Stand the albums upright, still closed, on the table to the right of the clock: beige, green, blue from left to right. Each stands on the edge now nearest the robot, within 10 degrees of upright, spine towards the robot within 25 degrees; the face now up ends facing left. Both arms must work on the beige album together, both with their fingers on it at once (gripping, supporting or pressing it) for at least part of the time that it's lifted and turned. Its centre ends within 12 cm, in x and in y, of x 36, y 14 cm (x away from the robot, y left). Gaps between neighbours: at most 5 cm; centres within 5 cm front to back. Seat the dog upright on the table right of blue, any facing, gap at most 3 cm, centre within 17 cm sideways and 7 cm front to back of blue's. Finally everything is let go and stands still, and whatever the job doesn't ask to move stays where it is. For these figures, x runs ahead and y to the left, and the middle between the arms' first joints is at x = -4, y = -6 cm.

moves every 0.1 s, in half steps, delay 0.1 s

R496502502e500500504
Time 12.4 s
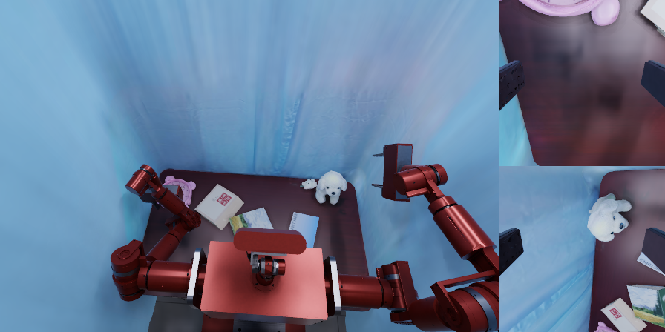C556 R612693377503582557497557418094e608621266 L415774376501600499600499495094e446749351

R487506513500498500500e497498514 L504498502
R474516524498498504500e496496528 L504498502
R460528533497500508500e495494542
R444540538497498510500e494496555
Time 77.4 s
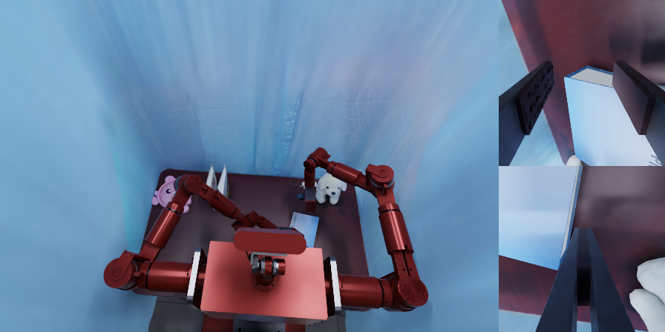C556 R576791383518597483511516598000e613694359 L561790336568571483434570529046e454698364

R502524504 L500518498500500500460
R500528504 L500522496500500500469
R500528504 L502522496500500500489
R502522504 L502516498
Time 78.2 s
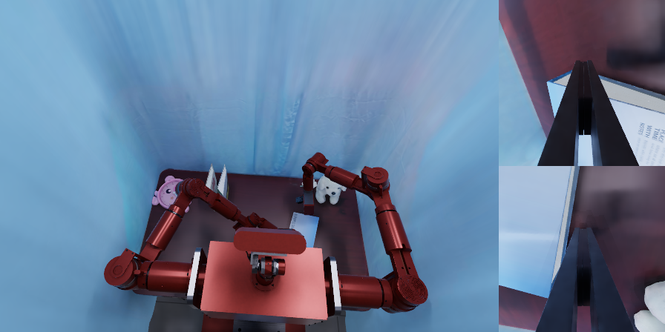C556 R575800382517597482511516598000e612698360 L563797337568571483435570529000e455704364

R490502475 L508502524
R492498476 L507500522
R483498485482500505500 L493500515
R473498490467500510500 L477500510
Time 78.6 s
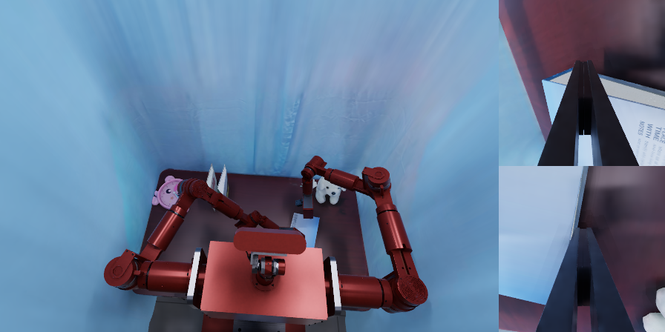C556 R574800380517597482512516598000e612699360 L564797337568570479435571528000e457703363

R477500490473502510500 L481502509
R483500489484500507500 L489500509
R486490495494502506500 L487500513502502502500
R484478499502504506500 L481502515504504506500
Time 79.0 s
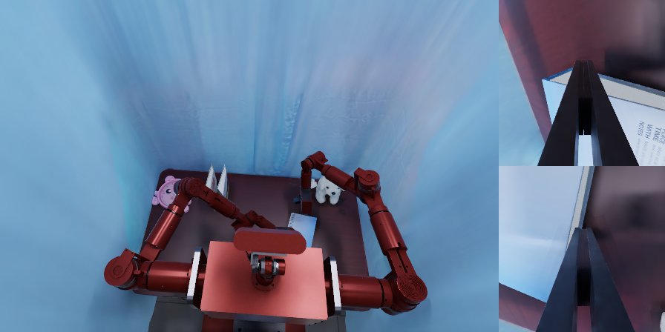C556 R571800379512594469512530595000e607704360 L560797338568570479435571528000e454703364

R484472501507506508500 L479502517505504508500
R484472501507506508500 L479502519505504508500
R486474501507506508500 L479502519507504508500
R486474501505504508500 L481502517507504508500
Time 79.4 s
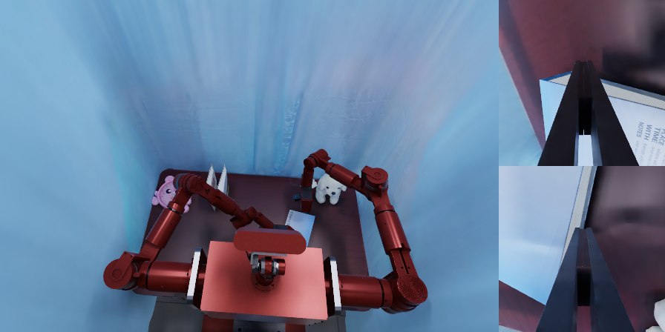C556 R568796381506596474515525596000e611700360 L556798339563574478433567533000e456696363

R484480503502504506500 L479502521504504506500
R480484503502506506500 L478502524502506504500
R482486505504508504500 L476502524502506504500
R482486505504508504500 L476502526504506504500
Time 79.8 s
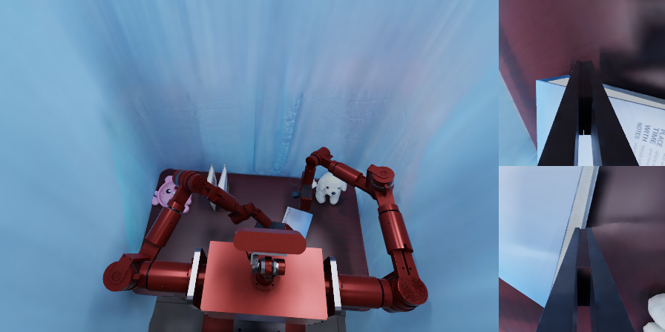C556 R565792383501597477518522596000e613697360 L551798342559577476432564537000e458691362

R480488505502506504500 L478502526504506504500
R482488505502506504500 L478502524504506504500
R480488503502506504500 L478500524504506504500e485498509
R480488503502506504500 L478500524504506504500e481500511
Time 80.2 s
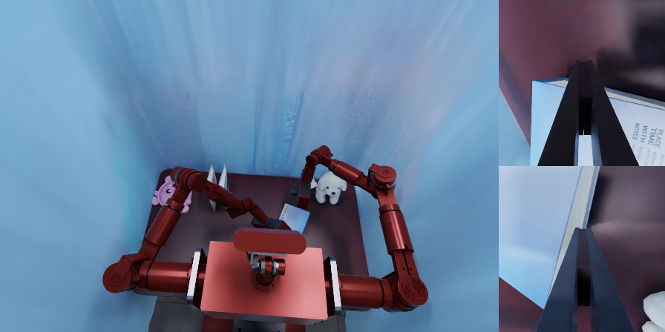C556 R562789385498598480523520595000e614695359 L546799345556579474433561542000e458688361

R480490503502506504500 L476502524504506502500
R480490503502506504500 L478502526502506502500
R480490503502506502500 L478502526502506504500
R482490503502506502500 L480502523504506504500
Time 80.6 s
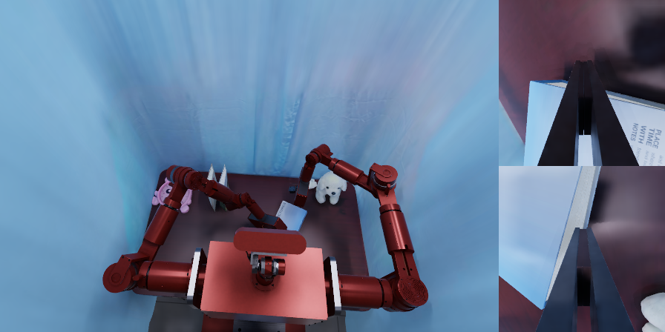C556 R559787387495598483528517594000e613694359 L541799349553580472434559546000e455688363

R480490503502506504500 L480502523504506502500
R478490503502506504500 L478500524504506502500e481502511
R478490503502506502500 L478500524504504502500e481504511
R478490501502506502500 L478502524502506502500
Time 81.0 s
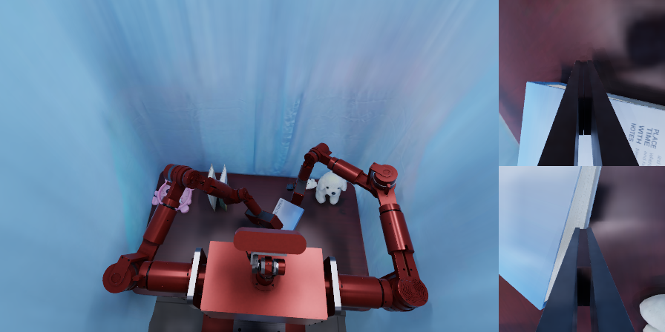C556 R556785389493599486533515593000e612693359 L536800352549582471435557550000e453687364

R478490503502506504500 L478502524502506502500
R480490503502504504500 L479500521504506502500
R480490501504504502500 L479500521504504504500
R478490501504506502500 L480502523504506504500
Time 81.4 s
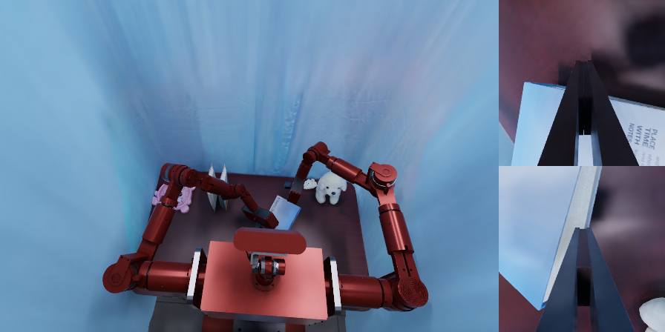C556 R552783390491599490537513592000e611692359 L531801356546583470436555554000e451687365

R476490502504506502500 L480500523504506502500e479508511
R476490502504506502500 L477500522504506502500e475510514
R476490502504504504500 L475502522504506502500
R478490501502504504500 L479502521504504502500
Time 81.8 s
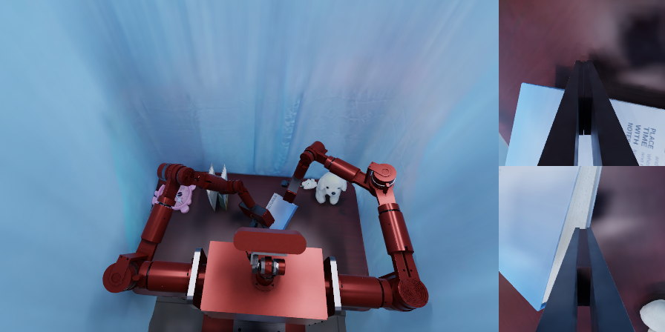C556 R548781392489599494541510591000e610690359 L526801359543585469438552558000e448687366

R476486498504504504500 L481502517504504504500
R474484494508504503500 L483502517508504503500
R473484492510502503500 L483502515510504501500e486494505
R475484492508502501500 L483502515508504501500e484496505
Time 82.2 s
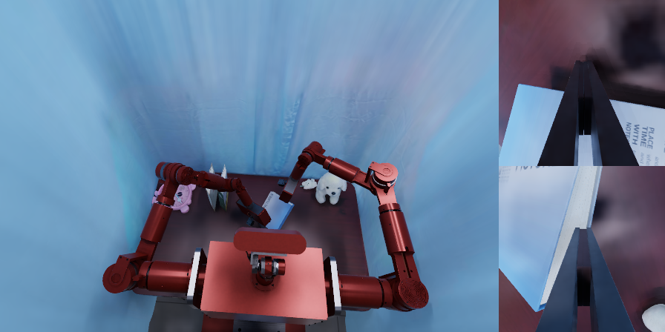C556 R543778392487599500544506590000e609687359 L521802362540587471439548563000e447686366

R473482492508502501500 L483504517508502503500
R476484494508502503500e500494498 L485502513508502503500
R479484487508500503500e506492498 L491500509512504501500
R483486481510498503500 L494498504514504499500e486488501
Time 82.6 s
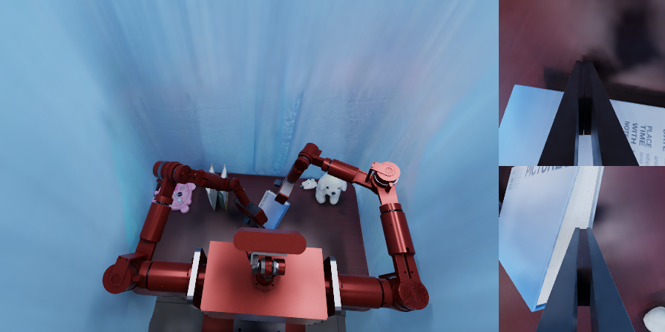C556 R538775391485599507545501589000e609684358 L518803364537590476440543567000e446684366

R483484479510496503500 L496498500516504497500e484488503
R483484481510498503500 L498498500516504497500
R481484481510498501500 L498496500516504497500
R481486481510498501500 L498496502516504497500
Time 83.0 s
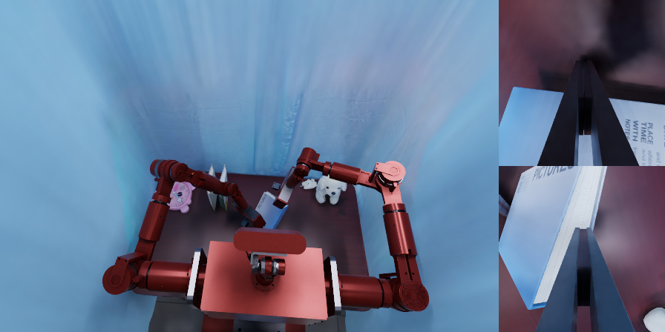C556 R535772387483598514543494590000e610680357 L516803364537591484442536573000e444681366

R479486479510498503500 L500496502514504499500
R481486479510498503500 L500498502514504499500
R481488479510496503500 L500498504516504499500
R481488479510496501500 L500498502516504499500
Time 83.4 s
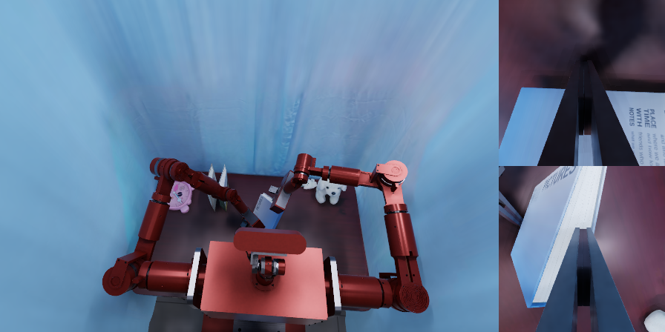C556 R531768383481596522542488590000e609675356 L516803364538592492445529578000e445678365

R487492485506498502500 L500496502510504499500
R487494485506498502500 L498498502508504501500
R483494481510498501500 L498498500510504503500
R481494479510498501500 L498498498510504503500
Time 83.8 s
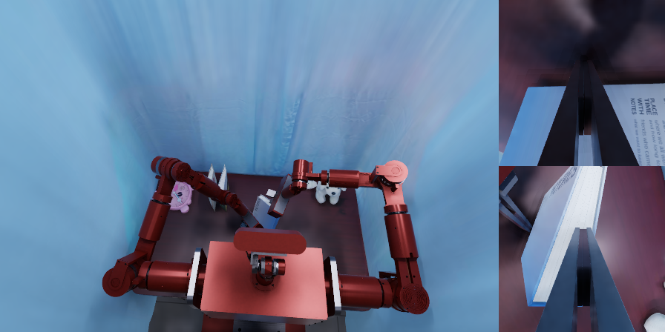C556 R527766380479594527541483590000e607672355 L516802364537593499447522582000e447675363

R481494479510498501500e486496497 L498500498510504503500
R487496485508498501500e492502501 L498500498508502501500
R487498483506496502500 L498500500506502502500
R485498483508498501500 L496500498504502504500
